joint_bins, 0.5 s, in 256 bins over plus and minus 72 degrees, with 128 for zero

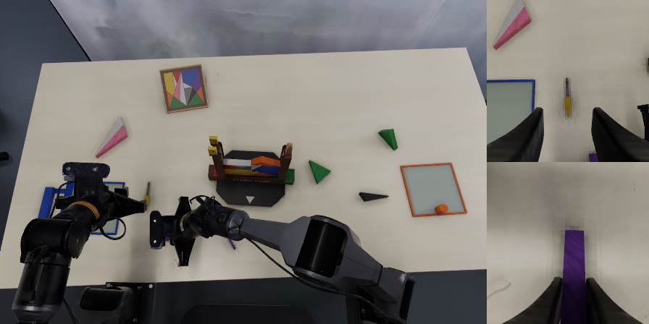R joints 68 126 -84 27 29 -46, 158 188 36, -2 47 -88, 100 4 0, 15. L joints -1 49 -43 0 55 -1, 218 274 232, 58 -1 -82, -7 -100 -4, 33. Camera 7 6 907, 37 0 -93, -3 -100 -1

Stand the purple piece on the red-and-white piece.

117 110 141 127 138 124 0 128 128 128 128 128 128 88
